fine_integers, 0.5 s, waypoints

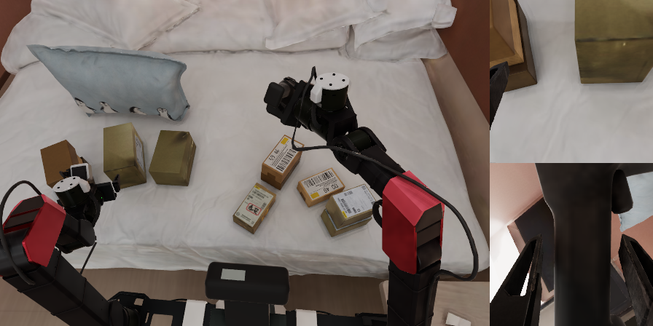R 507 -48 430, 81 51 -27, -50 37 -79, 44. L 354 470 192, 82 31 -48, 31 -95 -8, 100. Camera 3 -6 919, 52 6 -85, 8 -100 -2
50687,-4788,43047,-12809,13461,-2725,4412,35437,46986,19238,-24948,-3374,-14551,9982

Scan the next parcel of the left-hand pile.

50671,-4766,43070,-12829,13444,-2717,0,37734,62087,21974,-22152,-6448,-16030,10100
